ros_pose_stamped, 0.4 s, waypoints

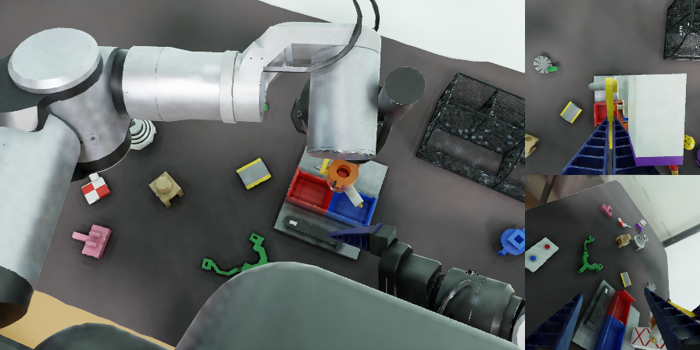R 270 -31 143, 2 89 -46, 62 35 70, 81. L 438 30 183, 32 -2 -95, -1 -100 1, 7. Camera 114 21 892, 30 12 -95, 36 -93 0
right_pose: {position: {x: 0.2704, y: -0.0308, z: 0.1432}, orientation: {x: -0.284, y: -0.807, z: -0.492, w: 0.161}}
right_gripper: {position: 0.0812}
left_pose: {position: {x: 0.4380, y: 0.0301, z: 0.1829}, orientation: {x: 0.987, y: -0.005, z: 0.161, w: 0.008}}
left_gripper: {position: 0.0067}

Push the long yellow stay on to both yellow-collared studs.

right_pose: {position: {x: 0.2698, y: -0.0312, z: 0.1411}, orientation: {x: -0.284, y: -0.809, z: -0.489, w: 0.162}}
right_gripper: {position: 0.0822}
left_pose: {position: {x: 0.4383, y: 0.0294, z: 0.1830}, orientation: {x: 0.987, y: -0.005, z: 0.158, w: 0.008}}
left_gripper: {position: 0.0190}
